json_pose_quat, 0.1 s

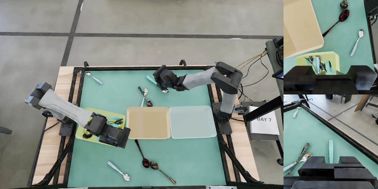R 236 -93 13, 53 52 -67, 71 -71 1, 9. L -121 203 113, -5 -18 -98, -96 29 0, 36. Camera -297 19 1019, 42 0 -91, -1 -100 -1
{"right": {"position": [0.236, -0.093, 0.013], "rotation": [0.151, -0.845, -0.351, -0.374], "gripper": 0.009}, "left": {"position": [-0.121, 0.203, 0.113], "rotation": [0.076, 0.592, -0.800, 0.058], "gripper": 0.036}}

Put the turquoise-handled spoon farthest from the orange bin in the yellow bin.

{"right": {"position": [0.232, -0.089, 0.040], "gripper": 0.000}, "left": {"position": [-0.152, 0.195, 0.126], "rotation": [0.087, 0.559, -0.822, 0.061], "gripper": 0.037}}
